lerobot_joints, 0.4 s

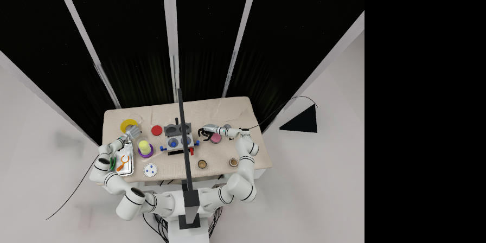R joints 57 -96 -19 -24 -115 61 90, 446 -151 66, -46 70 -55, 82 56 2, 35, tips -17 87 123, -34 117 149, -43 76 115, -55 77 96, -72 81 90. L joints -43 -85 -11 -38 131 42 -2, 527 331 54, 22 13 -97, 51 -86 0, 15, tips 8 88 114, 30 104 148, 28 82 89, 43 83 79, 60 85 70. Camera -151 24 1340, 51 -3 -86, -9 -100 -2
{"right_j1.pos": 56.7, "right_j2.pos": -95.7, "right_j3.pos": -18.7, "right_j4.pos": -24.0, "right_j5.pos": -115.5, "right_j6.pos": 60.8, "right_j7.pos": 89.8, "right_grip.pos": 32, "right_thumb_x.pos": -16.8, "right_thumb_y.pos": 87.5, "right_thumb_z.pos": 122.7, "right_index_x.pos": -34.0, "right_index_y.pos": 116.8, "right_index_z.pos": 149.2, "right_middle_x.pos": -42.6, "right_middle_y.pos": 75.7, "right_middle_z.pos": 114.7, "right_ring_x.pos": -54.5, "right_ring_y.pos": 76.8, "right_ring_z.pos": 96.0, "right_little_x.pos": -72.3, "right_little_y.pos": 80.9, "right_little_z.pos": 89.6, "left_j1.pos": -43.3, "left_j2.pos": -84.9, "left_j3.pos": -11.0, "left_j4.pos": -38.5, "left_j5.pos": 130.8, "left_j6.pos": 42.0, "left_j7.pos": -2.3, "left_grip.pos": 14, "left_thumb_x.pos": 8.3, "left_thumb_y.pos": 87.9, "left_thumb_z.pos": 113.9, "left_index_x.pos": 30.2, "left_index_y.pos": 104.2, "left_index_z.pos": 148.5, "left_middle_x.pos": 27.8, "left_middle_y.pos": 81.8, "left_middle_z.pos": 88.7, "left_ring_x.pos": 43.5, "left_ring_y.pos": 83.0, "left_ring_z.pos": 78.7, "left_little_x.pos": 59.6, "left_little_y.pos": 85.3, "left_little_z.pos": 69.9}

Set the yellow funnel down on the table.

{"right_j1.pos": 56.7, "right_j2.pos": -95.7, "right_j3.pos": -18.7, "right_j4.pos": -24.0, "right_j5.pos": -115.5, "right_j6.pos": 60.8, "right_j7.pos": 89.8, "right_grip.pos": 38, "right_thumb_x.pos": -16.8, "right_thumb_y.pos": 87.6, "right_thumb_z.pos": 122.5, "right_index_x.pos": -34.0, "right_index_y.pos": 116.3, "right_index_z.pos": 149.1, "right_middle_x.pos": -42.6, "right_middle_y.pos": 75.6, "right_middle_z.pos": 114.7, "right_ring_x.pos": -54.5, "right_ring_y.pos": 76.8, "right_ring_z.pos": 96.0, "right_little_x.pos": -72.3, "right_little_y.pos": 80.9, "right_little_z.pos": 89.6, "left_j1.pos": -43.3, "left_j2.pos": -88.4, "left_j3.pos": -10.1, "left_j4.pos": -33.4, "left_j5.pos": 131.4, "left_j6.pos": 44.0, "left_j7.pos": -3.3, "left_grip.pos": 0, "left_thumb_x.pos": 8.2, "left_thumb_y.pos": 88.0, "left_thumb_z.pos": 113.8, "left_index_x.pos": 30.1, "left_index_y.pos": 103.4, "left_index_z.pos": 148.1, "left_middle_x.pos": 27.8, "left_middle_y.pos": 81.8, "left_middle_z.pos": 88.7, "left_ring_x.pos": 43.5, "left_ring_y.pos": 83.0, "left_ring_z.pos": 78.7, "left_little_x.pos": 59.6, "left_little_y.pos": 85.3, "left_little_z.pos": 69.9}
